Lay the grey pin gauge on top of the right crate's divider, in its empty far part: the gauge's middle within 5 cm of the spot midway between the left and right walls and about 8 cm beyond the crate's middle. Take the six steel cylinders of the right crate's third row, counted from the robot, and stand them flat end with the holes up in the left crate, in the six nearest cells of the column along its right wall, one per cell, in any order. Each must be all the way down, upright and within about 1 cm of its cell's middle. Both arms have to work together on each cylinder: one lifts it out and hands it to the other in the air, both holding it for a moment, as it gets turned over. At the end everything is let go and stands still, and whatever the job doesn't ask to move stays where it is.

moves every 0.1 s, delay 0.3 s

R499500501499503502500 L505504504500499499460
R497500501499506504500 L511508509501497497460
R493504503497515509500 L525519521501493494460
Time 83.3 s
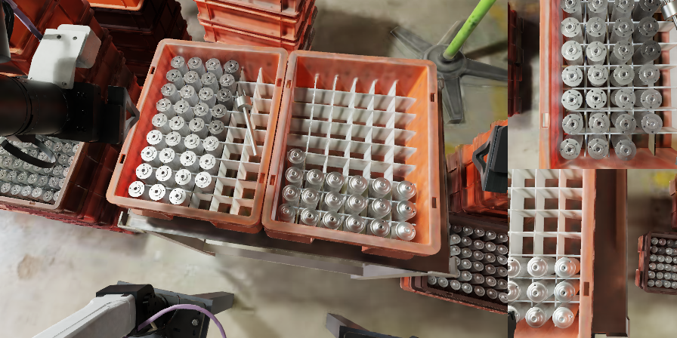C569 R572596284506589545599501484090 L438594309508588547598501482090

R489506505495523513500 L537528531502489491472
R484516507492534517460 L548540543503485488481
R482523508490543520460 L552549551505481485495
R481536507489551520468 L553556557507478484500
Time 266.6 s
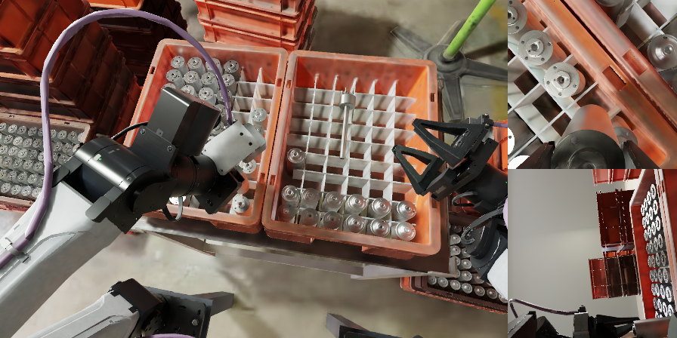C569 R547612302425501567494599491068 L480627294533590529563502422034

L505494504502498495490
L505493504502498495490
L506493504502498495490
L506493504502498495490
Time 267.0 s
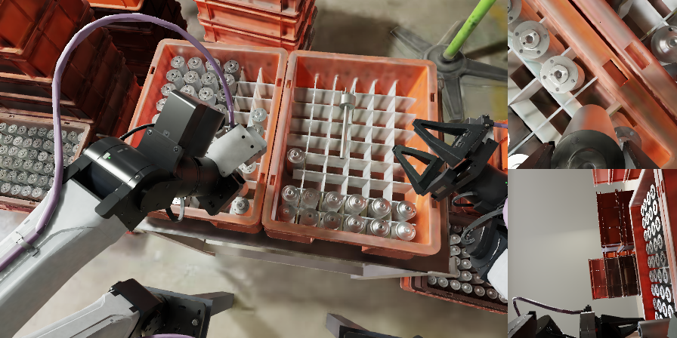C569 R547612302426501567494599491068 L480629294531591528563502422034

L505493504502498495490
L508495506502498493490
L510497508502497492490
L513499509502497491490
L514498509502498491490
L513495509503498491490
L512492508503498491490
L509492506503499493490
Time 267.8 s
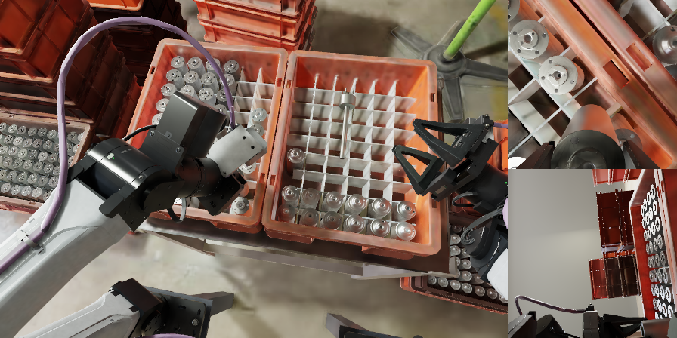C569 R547612302426501567494599491068 L480630294531591527563502423034

L506493504502499495490
L504494502502500496490
L504494502502500496490
L505494502502500496490
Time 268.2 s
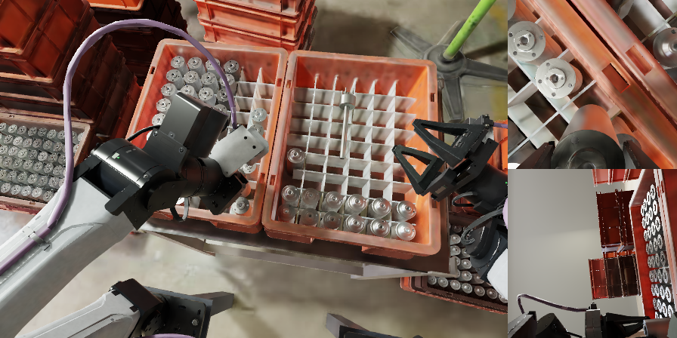C569 R547612302426501567494599491068 L481631294532591527563501423034

L505494503502500496490
L505494503502500496490
L504494503502500496490
L505494503502500496490
L505494503502500496490
L505494503502500496490
L505494503502499496490
L505494503502499496490
L505494503502500496490
L504494503502499496490
L504494503502499496490
L505494503502500496490
L505494503502500496490
L505494503502500496490
L505494503502500496490
L505494503502500496490
L505494503502500496490
L504494503502499496490
L503495503502499497490
L502495503502499497490
L501496502
L501496502
L501496502
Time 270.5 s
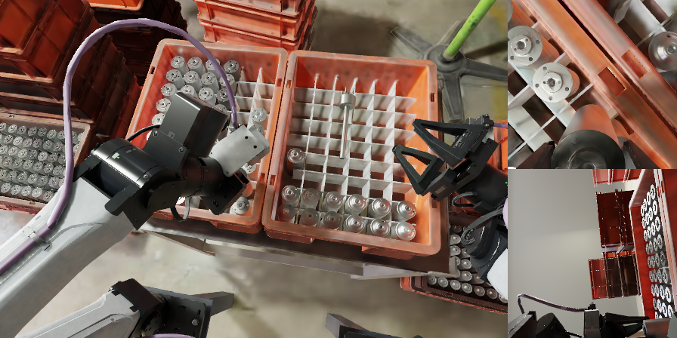C569 R547612302426501567494599491068 L482631294533590527563500422034

L500496502
L500496502
L500499502501499499490
L500502502500499500490
L500507502498499501490
L500511502497499502490
L500515502496499503490
L500516501495499503490
L500516501495499503490
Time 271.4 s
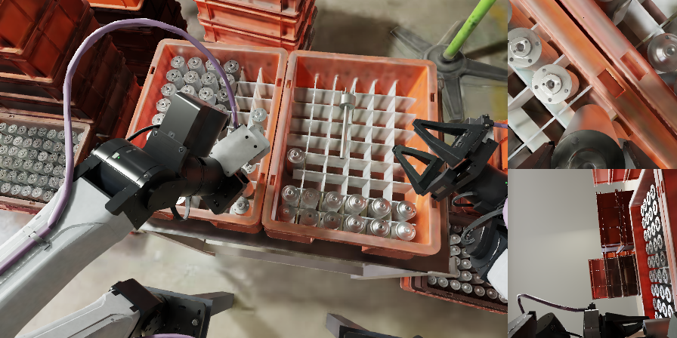C569 R547612302426501567494599491068 L482631294534590527563500422034

L500516501495499503490
L499516501494499504490
L498520499493499505490
L496522498492499506490
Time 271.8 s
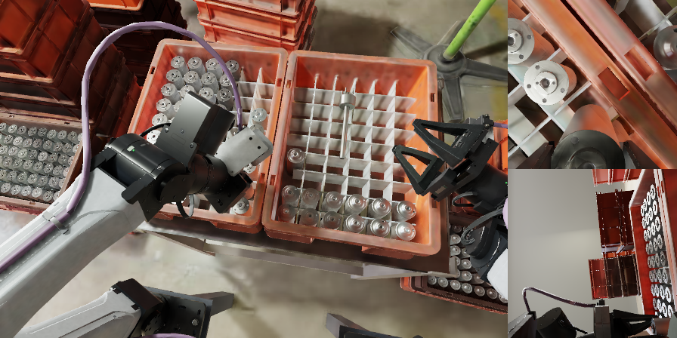C569 R547612302426501567494599491068 L482634295532592523563498422034

L496516498493499505490
L495509499495499504490
L496506502496499503490
L496499501497499502490
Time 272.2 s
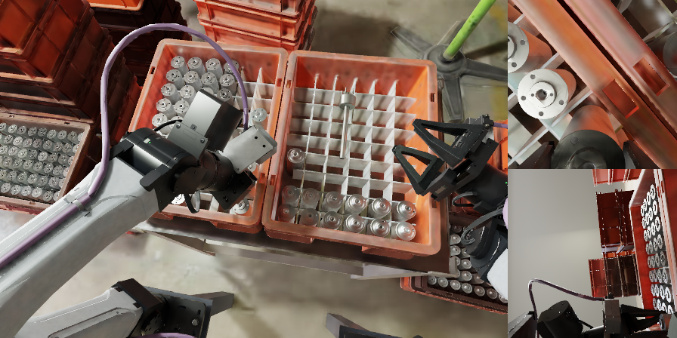C569 R547612302426501567494599491068 L483639296530593520563497422034

L497492500497499502490
L498491500
L498492499
L498496498
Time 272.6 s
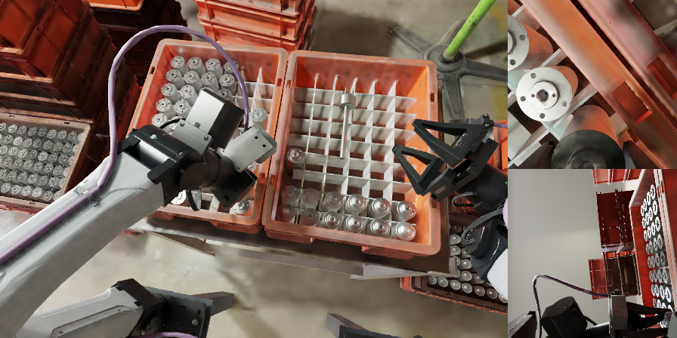C569 R547612302426501567494599491068 L483640297528594518564496423034

L497499497497500502490
L497498497497500502490
L498498498
L498498498
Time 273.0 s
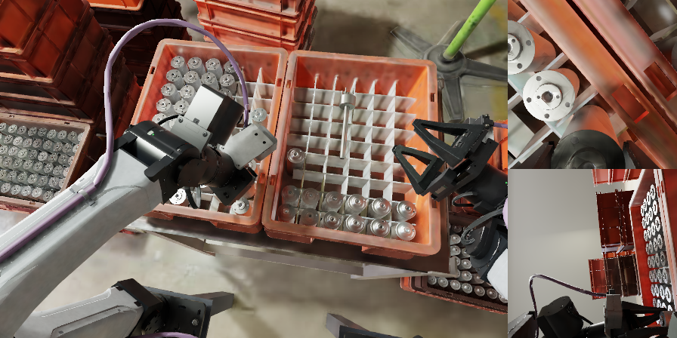C569 R547612302426501567494599491068 L483639297528594519564496423034

L498498499
L498498499
L498498499
L498498499
L498498499
L498498499
L498499498
L499500498
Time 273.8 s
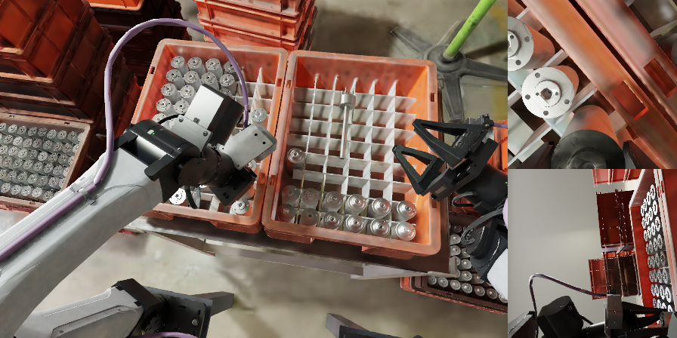C569 R547612302426501567494599491068 L483639297527594518564496423034

L499500498
hold
hold
hold
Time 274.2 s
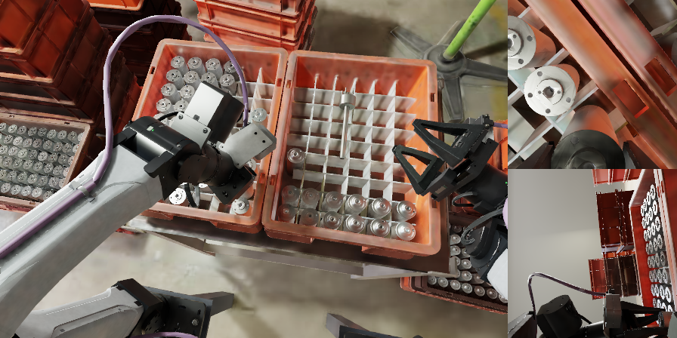C569 R547612302426501567494599491068 L482638297527595517564496423034

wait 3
L499501499
L499507498501500500490
L499513497503500499490
L498521497505500498490
L498526496507500497490
L498522496507500496490
L499518497507500496490
L499516498506499497490
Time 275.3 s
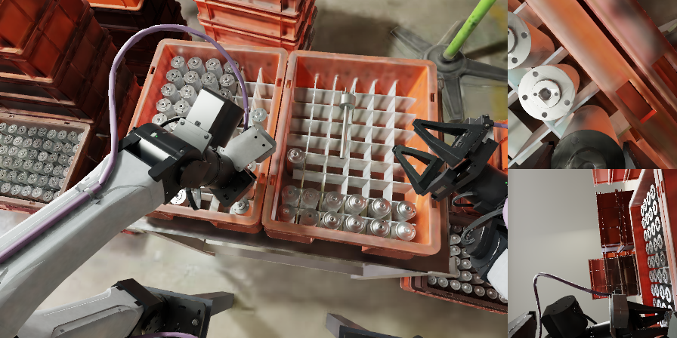C569 R547612302426501567494599491068 L482642297528594518564496423034

L500515499504500498490
L499515499503499499490
L498518498
L498517497
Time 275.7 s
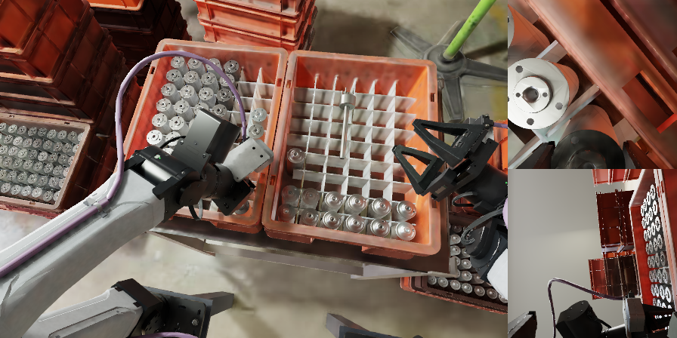C569 R547612302426501567494599491068 L482648296531592523564498423034

L499514498
L499514497
L499514498
L498514498
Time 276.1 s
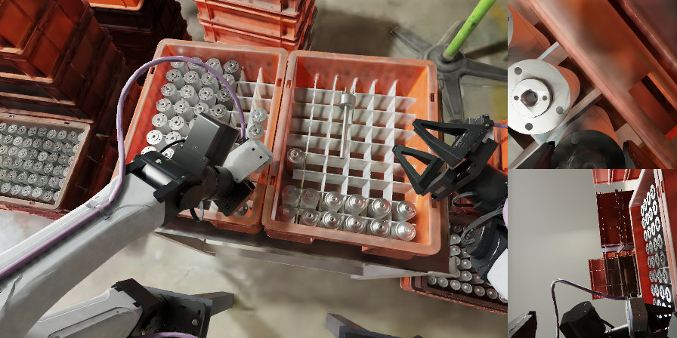C569 R547612302426501567494599491068 L482649297531592524564498423034

L499514498
L499508497501500501514
L499502498501500501510
L498492498501500501508
L501482494
L499464494
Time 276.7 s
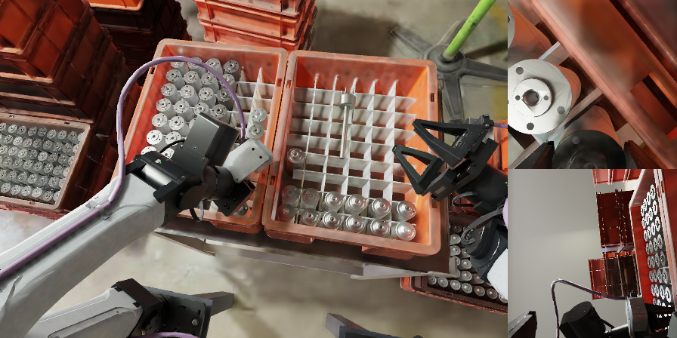C569 R547612302426501567494599491068 L481649297531592525565499424039

L495454493
L490452489497501503500
L486457484494501505500
L483468481491500507500
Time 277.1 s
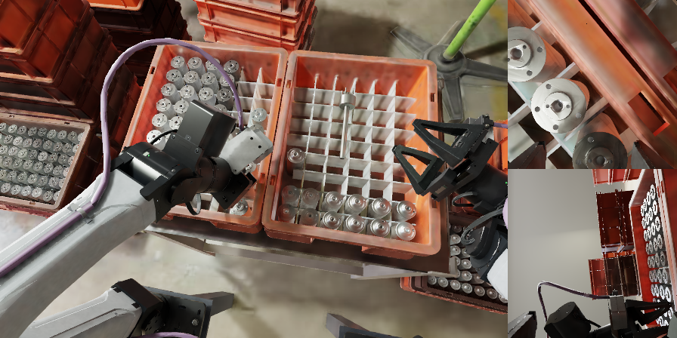C569 R547612302426501567494599491068 L483638300534590529565501424044

L481475481490500508500
L483492481490500508500
L485506482490500508500
L487518484490500508500
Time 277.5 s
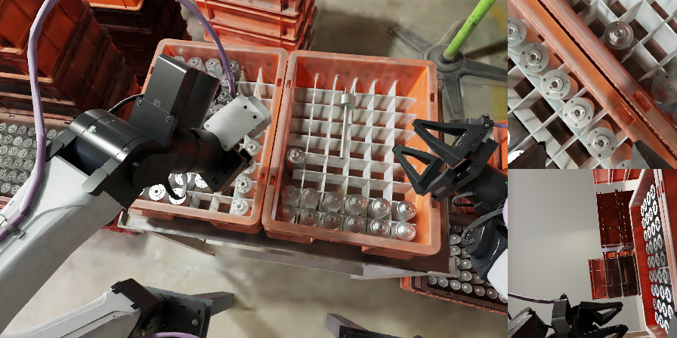C569 R547612302426501567494599491068 L484617301537587533563502423044

L489520487491499507500
L491517491493499505500
L492516493494499505500
L493516494494499505500
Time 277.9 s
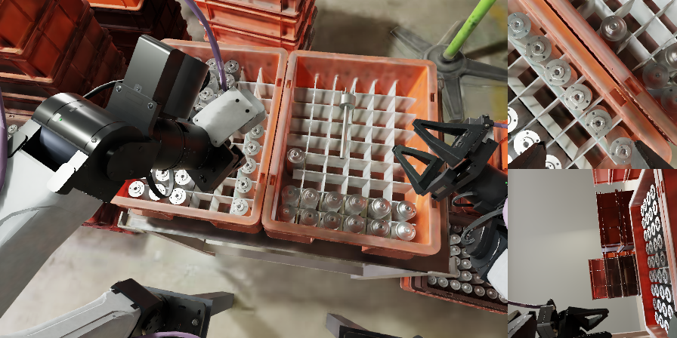C569 R547612302426501567494599491068 L482612299536589530563501422044

L493516494494499505500
L494516494495499505500
L494516494495499505500
L493516494495499505500
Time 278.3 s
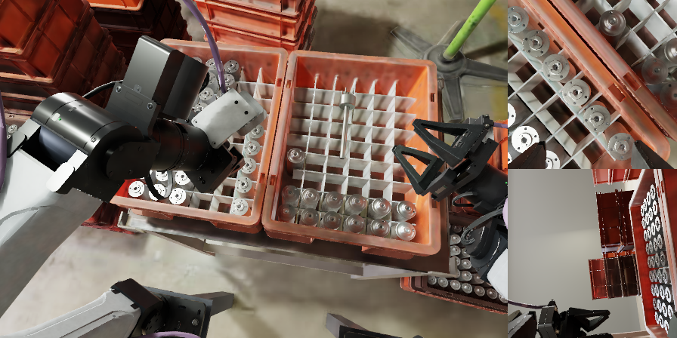C569 R547612302426501567494599491068 L481612298535589529563500423044

L493516494495499505500
L494516494495499505500
L494516494495499505500
L494516494495499505500
L494516494495499505500
L493516494495499505500
L494516495495499505500
L494515496495499504500
L495514496496499504500
L495513496496499504500
L495513496496499504500
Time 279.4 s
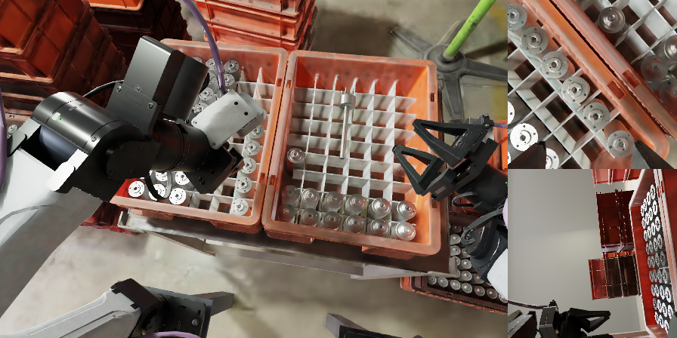C569 R547612302426501567494599491068 L481613298534590528563500423044

L495512496497499503500
L495512496497499503500
L495512496497499503500
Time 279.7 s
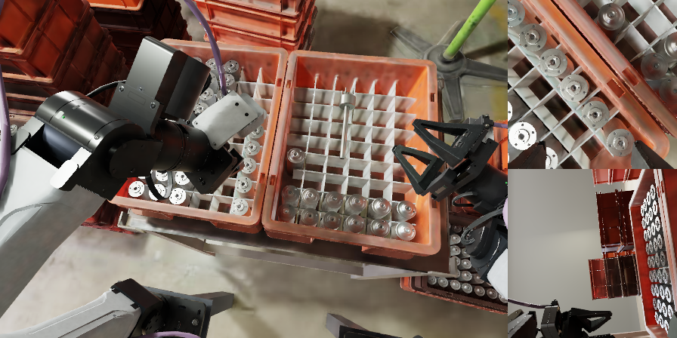C569 R547612302426501567494599491068 L481613297534590527563500423044

done
